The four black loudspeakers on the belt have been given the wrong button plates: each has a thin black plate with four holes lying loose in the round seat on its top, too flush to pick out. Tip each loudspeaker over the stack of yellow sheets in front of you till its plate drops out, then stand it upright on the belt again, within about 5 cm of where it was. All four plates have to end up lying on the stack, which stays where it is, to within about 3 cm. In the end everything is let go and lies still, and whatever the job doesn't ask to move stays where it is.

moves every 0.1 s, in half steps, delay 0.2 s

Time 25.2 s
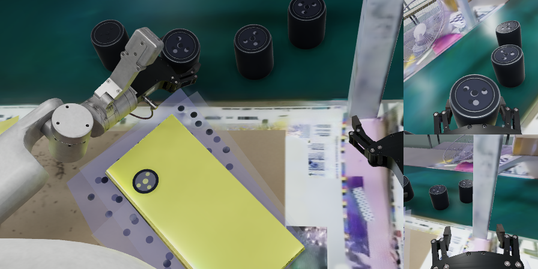C559 R533661346480525595598498521071e516642208 L459683398555532577570533436070e368651290

L488508453507506509490
L488508453507506511490
L485504437512508515490
L482510430510508515490
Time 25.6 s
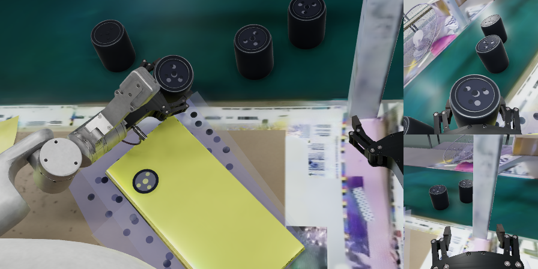C559 R533661346480525595598498521071e516642208 L456683386556531577563544436070e359649283

L482510430512508519490
L482508430517510522490
L490508451510508513490
L489508457510508513490
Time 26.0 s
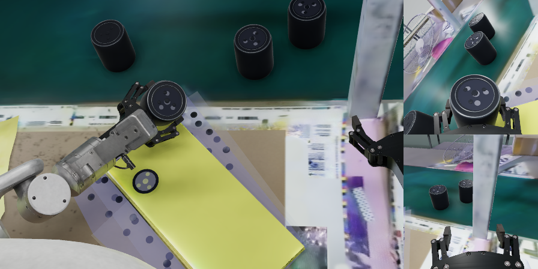C559 R533661346480525595598498521071e516642208 L453684373557530576553558438070e351646278

L486502451518510520490
L486508445519512524490e473482477
L488508451519512522490e478484480
L489508459519510522490
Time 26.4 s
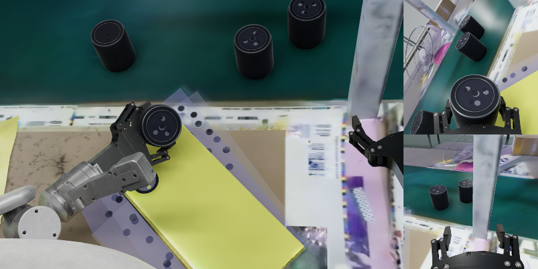C559 R533661346480525595598498521071e516642208 L450684363559529576540571442070e345642275

L490508465519510522490
L495504478510506513490
L496504482510506513490
L496502482516508516490
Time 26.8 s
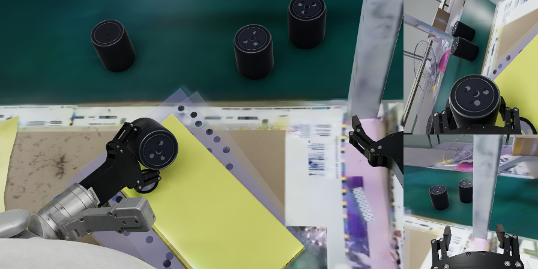C559 R533661346480525595598498521071e516642208 L448685356560528575525583449070e341639272

L494504485512506515490
L495502489512506515490
L497502488516508516490
L497502488512506515490
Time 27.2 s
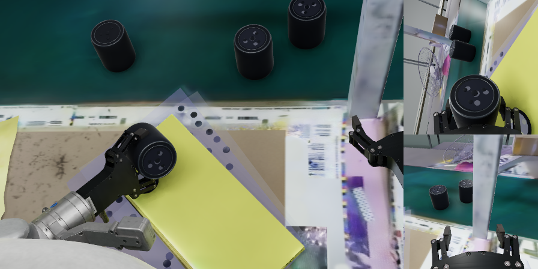C559 R533661346480525595598498521071e516642208 L448685352561527574514589456070e340637273

L495502489514508516490
L494500487520510520490
L495504493512506513490
L498504496516506518490
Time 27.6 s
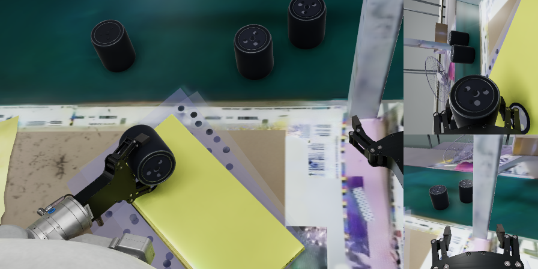C559 R533661346480525595598498521071e516642208 L447685350563526574500594467070e338636273

L498502500528510531490
L498504500530512537490
L498502502530512537490
L498502502530512535490
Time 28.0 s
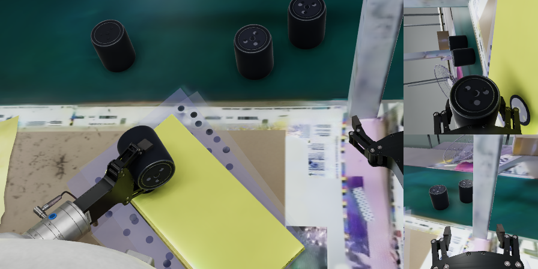C559 R533661346480525595598498521071e516642208 L447686349563525573482597482070e337634275

L498500502530512535490
L496502502516506520490
L498500502505500505490
hold
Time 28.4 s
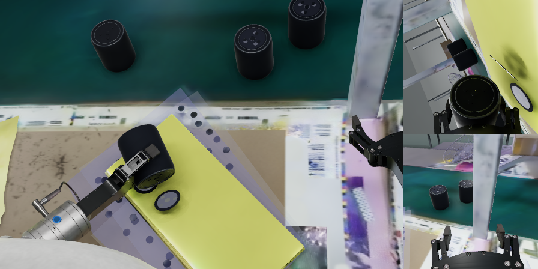C559 R533661346480525595598498521071e516642208 L447686349563526573458591505070e337633279

hold
hold
hold
hold
hold
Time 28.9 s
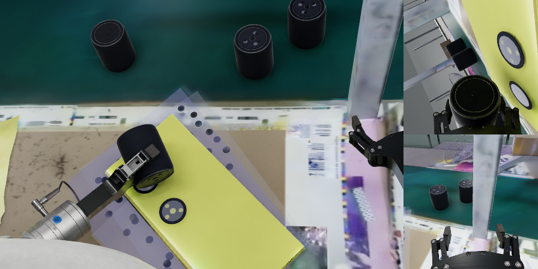C559 R533661346480525595598498521071e516642208 L447686349563526573457590506070e337633279

hold
L498500500486494482490
L498500500470488465490
L498500500465486462490
L500498500467486460490
L502498500467486460490
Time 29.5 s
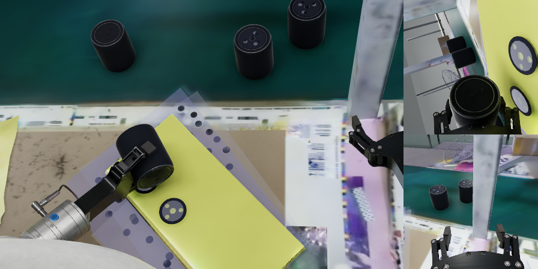C559 R533661346480525595598498521071e516642208 L447686349563526573472595490070e337633277

L498502500465486462490
L498498518470486467490
L500496536477486473490
L503492558479486474490
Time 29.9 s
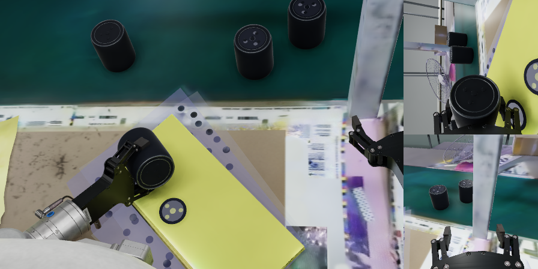C559 R533661346480525595598498521071e516642208 L447686350563527573502593464070e338635274

L504492568477488476490
L505490576481490478490
L505490578486490480490
L504492566488490485490
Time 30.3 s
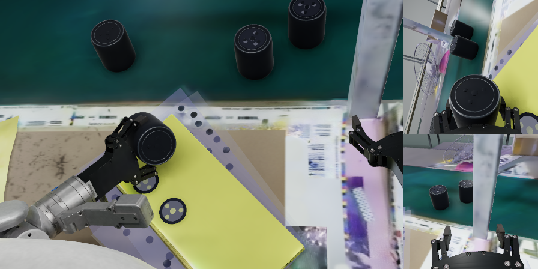C559 R533661346480525595598498521071e516642208 L448685361561529574522583449070e342639276

L508492566488490485490
L510496569486490482490
L510494571486492484490
L512496571486492484490
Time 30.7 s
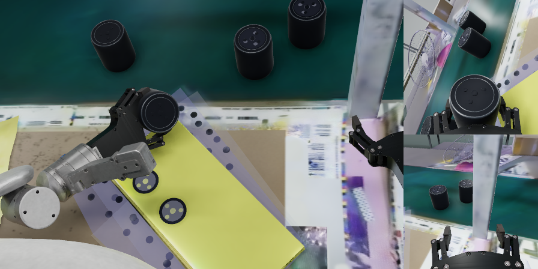C559 R533661346480525595598498521071e516642208 L449685374559530575535574443070e348643280

L517494573486490482490e549524526
L516496569488490483490e549522524
L518498568486490482490
L520502570484490480490
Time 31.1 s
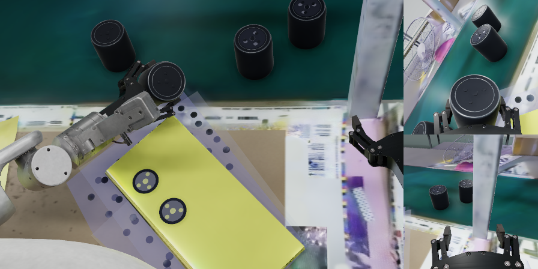C559 R533661346480525595598498521071e516642208 L452685388558531575547562438070e356647286

L519498558488490483490
L521500556486490482490
L525506561481488476490
L526504563481484474490
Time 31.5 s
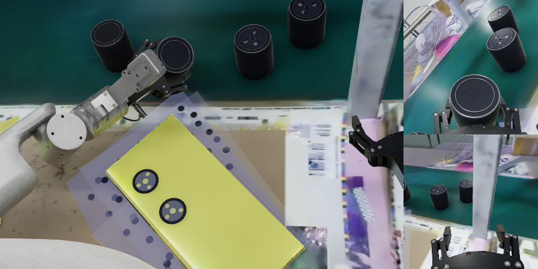C559 R533661346480525595598498521071e516642208 L456686401557532576559549435070e367650292

L525504556479484474490
L521506546479486472490
L517506540481486472490
L516508534481486474490
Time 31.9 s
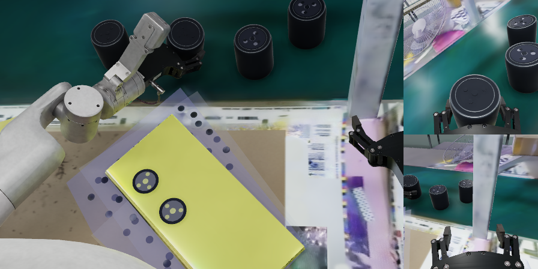C559 R533661346480525595598498521071e516642208 L461688412554534577573526437070e379650298

L516508530481486474490
L515508526486490482490
L510508521493494491490
L506502513497496494490
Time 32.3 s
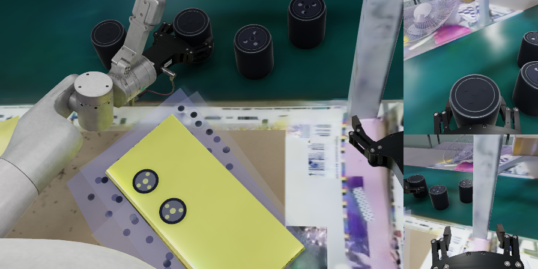C559 R533661346480525595598498521071e516642208 L464691418553535577581504442070e388650301

L505502511
L505506511
L505504509e500488518
L505506507e498488516
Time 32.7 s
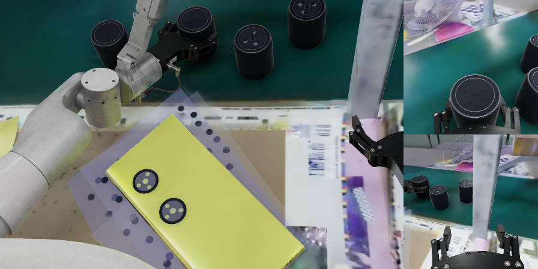C559 R533661346480525595598498521071e516642208 L465692421552536577583500444070e392649303

L501508508
L499508506
L502504504
L502502502502502500514
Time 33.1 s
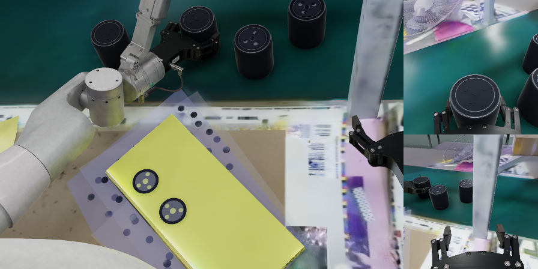C559 R533661346480525595598498521071e516642208 L466694422552536578583500444070e393647306

hold
hold
hold
hold
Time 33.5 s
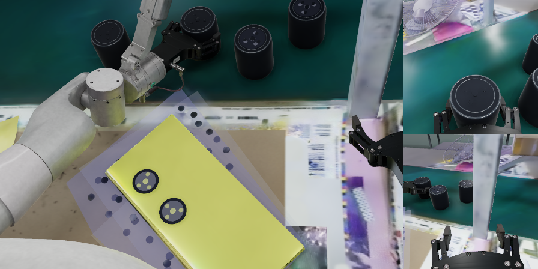C559 R533661346480525595598498521071e516642208 L466695423553535578583500444070e393647306

hold
R483504506 L495504495
R465510512 L489508491
R451516526 L486512485
R446524535 L484514480
R463516526 L486512485
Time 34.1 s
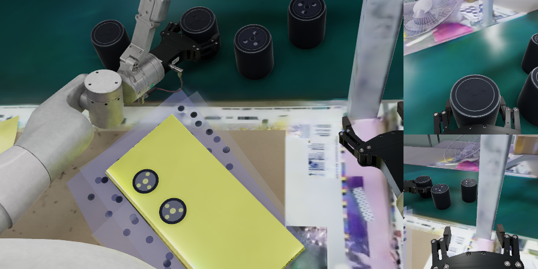C559 R529663348481525595598497521071e515643209 L466695422553534577582500443070e392647305

R467518528 L484508482
R460528539500502502500 L481502474
R453530542 L478506470
R455528546e504522536 L472504467498496500500e459510475
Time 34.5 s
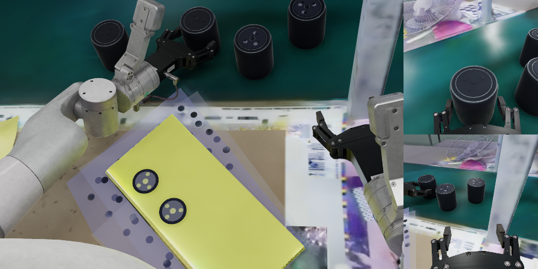C559 R521668354481525595598497520071e514646213 L463695418553534577582501443070e388649302

R455530548e509522539 L468502464498494500500e454510469
R453532550 L465502462500496502500
R457532549 L453498461500494500500
R460530551500500502500 L439494463498492500500
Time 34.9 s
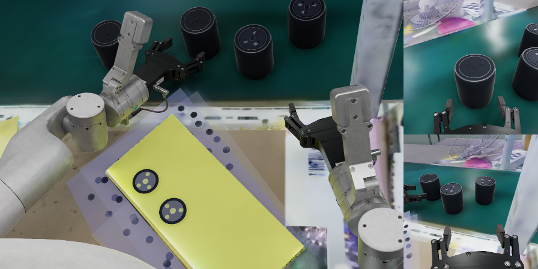C559 R512675363481525595598498520071e513651220 L458695412551534578584501445070e380652296

R465524544 L440494469498492500500
R467522544e505516542 L439490477500492500500
R467524544e509514543 L431488482500492500500
R476516533 L446492488500494500500
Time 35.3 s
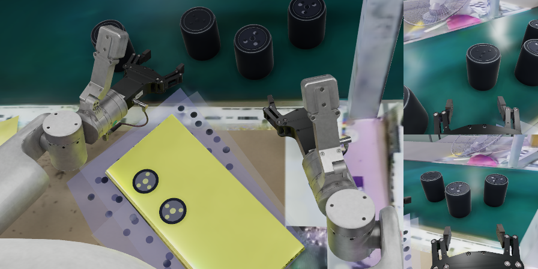C559 R504681372481526595598499520071e511655228 L448693405548535581586500449070e371653288

R478514533 L449490492500494500500
R476520539500502500500 L443484493498492500500
R474518539 L437486497498490502500
R476514537e511508539 L445486498500490500500
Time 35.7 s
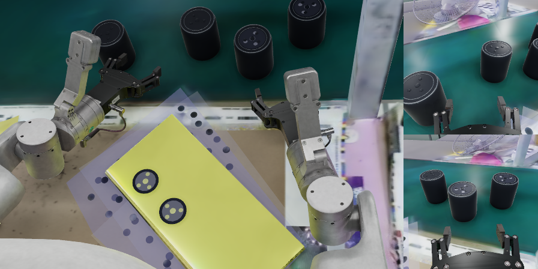C559 R500686379481526595598499519071e512658235 L437691402545534583588500452070e364652283

R482512532e516504534 L452488500500490500500
R485510530500498500500 L456490501500490500500
R489506525 L464492502500490500500e498502482
R489504523 L468494502500490500500e500504484
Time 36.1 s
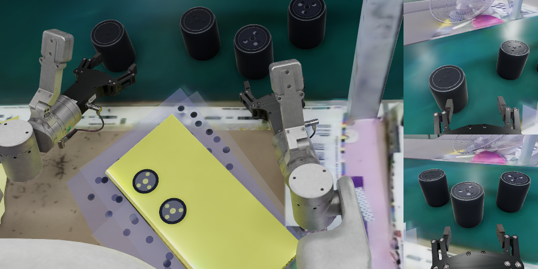C559 R495690385482526595598499519071e512659242 L427687402539535585591500458070e359651279

R492502515 L482496500500494500500
R493502513500502500500e514500515 L484496500500494500500
R495502513e518500516 L480496502498492500500
R497502510 L482498502
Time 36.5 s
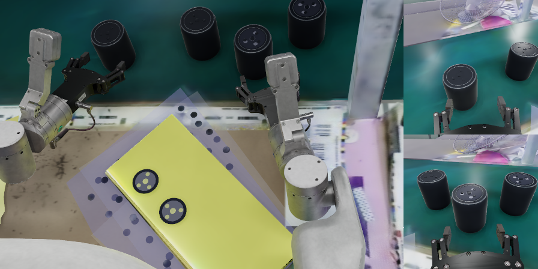C559 R494691389482526595598500519071e511660246 L422686403535534587593500463070e359651277

R497500510 L484496502500494500500
R497502512 L482496502500492502500
R497500510 L488498499
R497498506 L490498501500494500500
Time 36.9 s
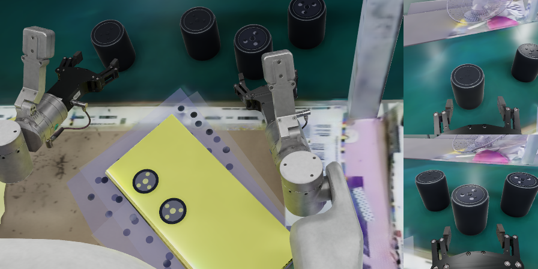C559 R493692391482526595598500518071e513660249 L419685403531535589594500467070e358651276

Re513498505 L486498502500492500500
Re514498502 L490498501
L494500499
hold
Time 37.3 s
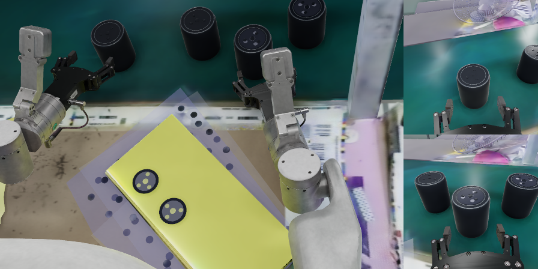C559 R493691392482526595598500518071e514660250 L417684403527535590596500471070e359651275

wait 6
R492498517
R484496536
R481494548
R486494550
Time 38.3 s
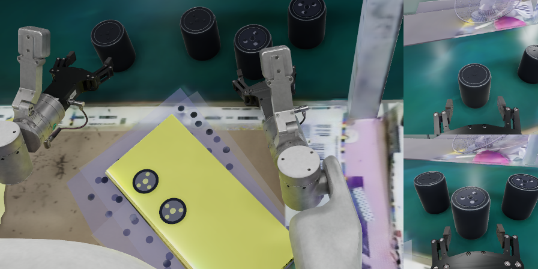C559 R492692394482526595598500518071e514660252 L416684403527535590596500472070e359652275

R489502544
R490508537
R491510529e508494533
R493508523e511494529
